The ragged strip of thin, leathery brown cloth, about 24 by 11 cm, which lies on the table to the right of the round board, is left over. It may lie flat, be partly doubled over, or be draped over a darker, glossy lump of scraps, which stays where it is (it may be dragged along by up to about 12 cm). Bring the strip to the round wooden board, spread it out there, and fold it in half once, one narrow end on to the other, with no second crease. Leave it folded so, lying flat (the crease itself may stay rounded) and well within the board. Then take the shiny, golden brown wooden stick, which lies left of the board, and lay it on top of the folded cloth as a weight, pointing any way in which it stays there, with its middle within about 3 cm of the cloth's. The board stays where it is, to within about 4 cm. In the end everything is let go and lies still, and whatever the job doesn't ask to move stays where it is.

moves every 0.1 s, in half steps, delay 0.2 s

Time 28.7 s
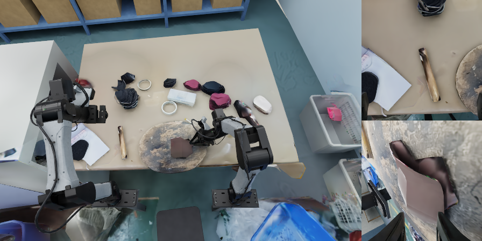C561 R511731341422562488562579505031 L409669348501588547600500498098

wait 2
R514486500 L502520500494498499460
R526474500 L506542501490494498460
R546452505 L508584501480488499479
R554432517512498502500 L512612500472484497500
R570414530534496489500 L513636496464478498500
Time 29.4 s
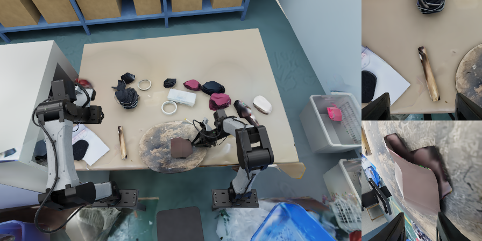C561 R515731338423562485562578500031 L409673349502590544600499499058

R584408532552494478500 L512650498460474497500
R605402529563494462500 L514662498456472499500
R622406524565494452500 L515662496456470499500
R631410519564494446500 L513646494460472499500
R635412518562492443500 L511630492464474500500
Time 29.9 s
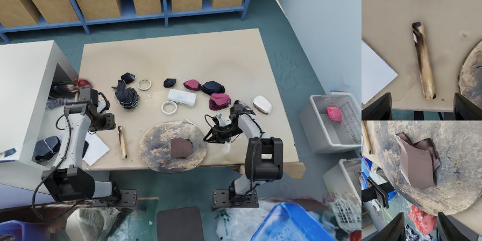C561 R530716340428569496569572509031 L413701349501598521599497510056

R623420514553492446500 L507598493473478502500
R610426512549492449500 L505574493479482503500
R586440506537492457500 L501542492488488502500
R566450503528494466500 L501524492493492503500
R542464503518496477500 L499514492495496503500
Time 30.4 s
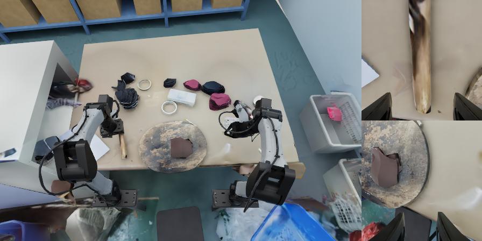C561 R553701342449583522585544528031 L416723349501600501597499523056

R526474502513498482500 L499512494
R516476501510498487500 L499510494
R512476500508500489500 L499510494
R512476500508500489500 L499510494
R512476502508502491500 L499508494
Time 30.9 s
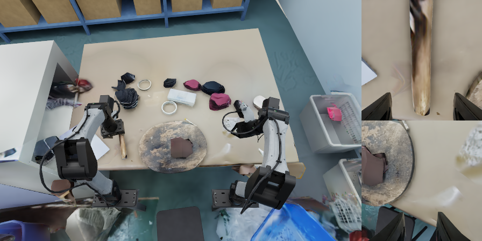C561 R558699342456586526588535533031 L416724349501600500597499525056

R510480502507502493500 L500504498
R506488501
R502496498
hold
hold
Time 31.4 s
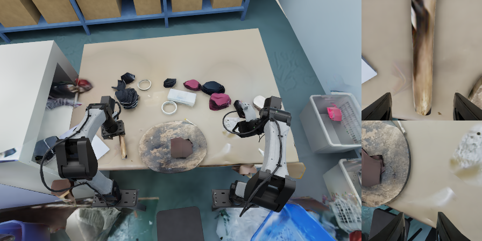C561 R560696343459586530589530534031 L416725348500600498597501525056

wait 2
L500524502
L500548502
L501574492
L502586488
L502572488
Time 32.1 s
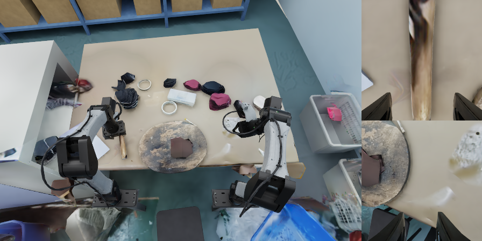C561 R560696342460586530589530534031 L416730350499600501597500526056

L500556488
L499528492
L501512494
L501504496
hold
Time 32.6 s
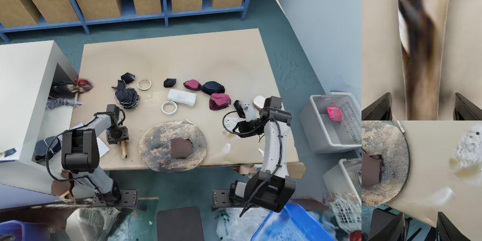C561 R560696342460586530589530534031 L416742349500600499597501525056

L501502496
L499502496
hold
hold
hold
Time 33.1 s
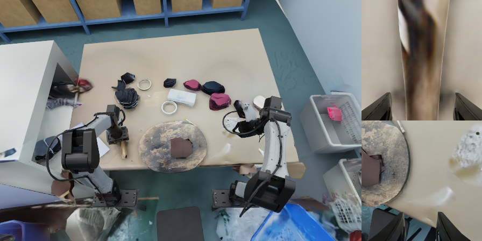C561 R560696342460586530589530534031 L416743348500600499597501525056

L500500500500500500460
L500500500500500500460
L500500500500500500466
L500500500500500500473
L500500500500500500473
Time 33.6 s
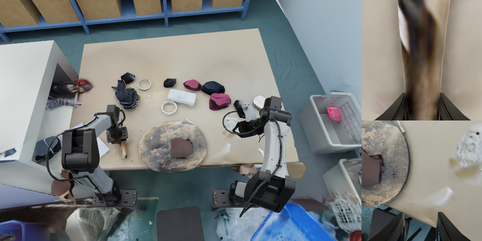C561 R560696342460586530589530534031 L416743348500600499597501525028

L500500500500500500473
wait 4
L506480499
L512462498
L526432500
L537406512508498499490
L564394529518492499490
L587402528520484499490
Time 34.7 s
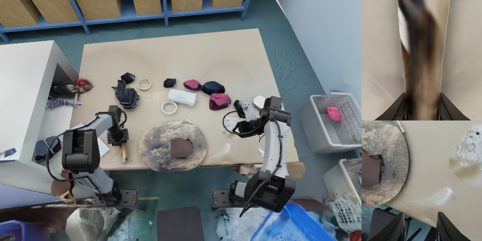C561 R560696342460586530589530534031 L418740344499600491597503524028

L611418516516476499490
L620428510512470498490
L625436506512466498490
L629442507513462496490
L629460503511460496490
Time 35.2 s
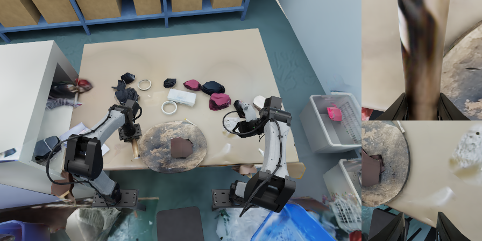C561 R560696342460586530589530534031 L439727344498600495596504528028

L632476499507458497490
L631486495502458498490
L632486495502458498490
L632486495505458497490
L635486494505460495490
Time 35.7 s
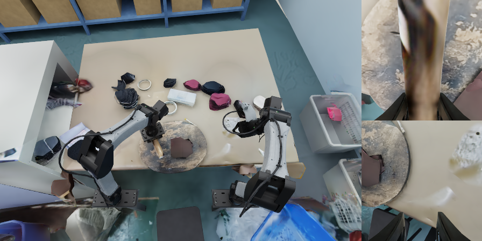C561 R560696342459586530589530534031 L466723342498600498590503543028

L627488494505462497490
L621490493503462496490
L585512498503470496490
L553534501503478496490
L526536504503486496490
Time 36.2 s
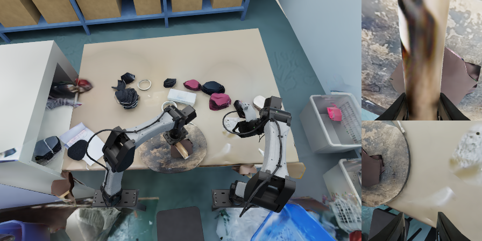C561 R560696342459586530589530534031 L492724339497600498581503559028

L510534504500490498490
L501530496
L501528496
L501518496
L501508496
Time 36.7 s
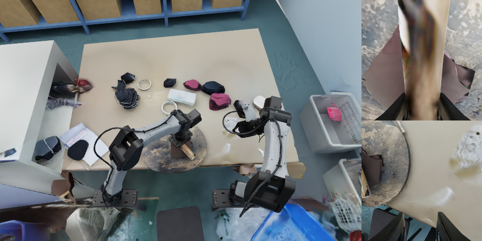C561 R560696342459586530589530534031 L497732340499600500576501565028

hold
hold
hold
L502500498500500500519
L502500498500500500519
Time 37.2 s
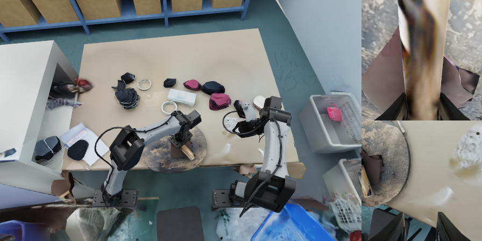C561 R560696342459586530589530534031 L497733340498600499576502565028

L502500498500500500516
hold
hold
hold
L500482500
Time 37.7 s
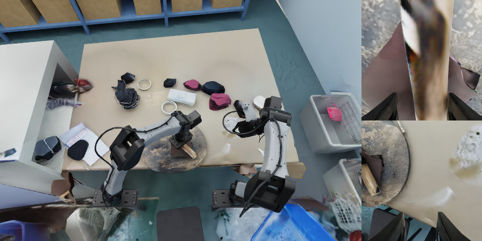C561 R560696342459586530589530534031 L497733339498600499576502565046

L500462500
L502428502
L507398507503500494500
L490384509506500491500
L470380507508500489500
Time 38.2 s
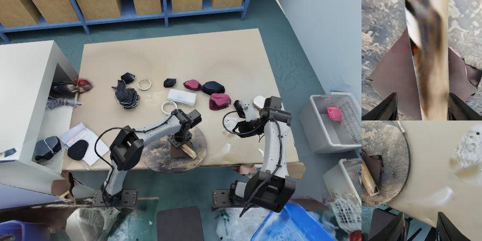C561 R560696342459586530589530534031 L495729338495600497575506565046

L427390502508502489500
L394394505510502486500
L363410496508502489500
L352428488505504495500
L369444485503508496500
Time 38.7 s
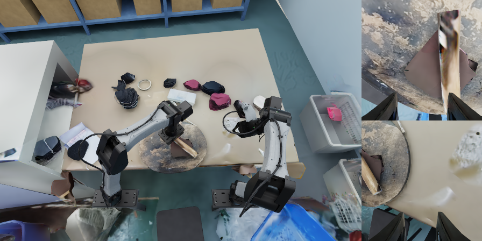C561 R560696342459586530589530534031 L483712337497600498574504567046

L385450485503510496500
L413460488503510496500
L433468489505510497500
L461478492505510497500
L477482492503508496500
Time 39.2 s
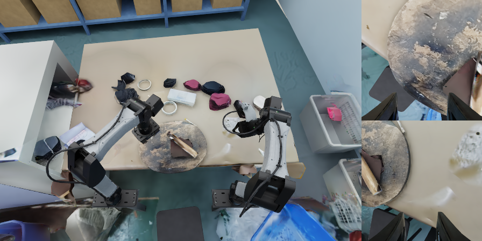C561 R560696342459586530589530534031 L460703335498600498574503568046

L485484493502506498500
L487486494
L489486494
L489486494
L491486494
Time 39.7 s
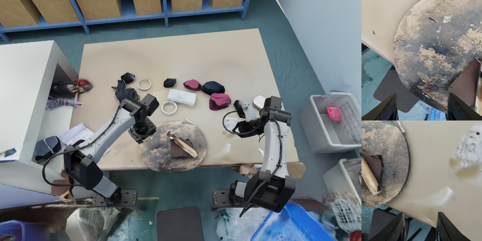C561 R560696342459586530589530534031 L457702335498600498576502565046

L494490497
L496496499
hold
hold
hold
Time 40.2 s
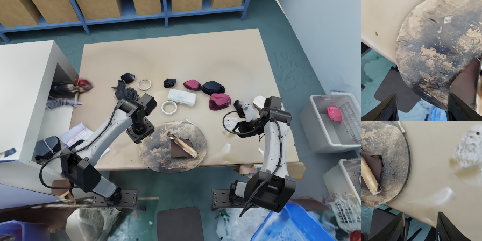C561 R560696342459586530589530534031 L456700335499600500576501565046

hold
hold
hold
hold
hold
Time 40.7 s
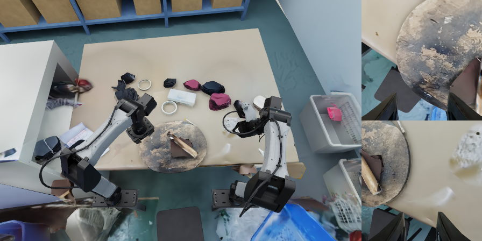C561 R560696342459586530589530534031 L455700334499600500576501565046

hold
hold
hold
hold
hold
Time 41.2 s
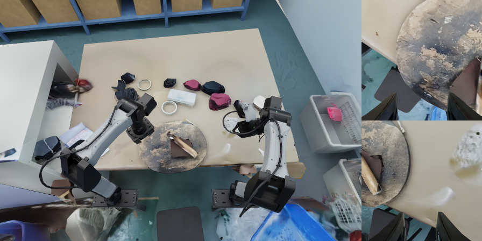C561 R560696342459586530589530534031 L455700334499600500576501565046

hold
hold
hold
hold
hold
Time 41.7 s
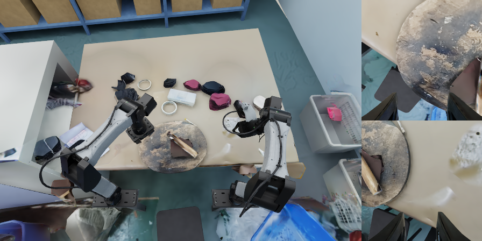C561 R560696342459586530589530534031 L455700334499600500576501565046

done
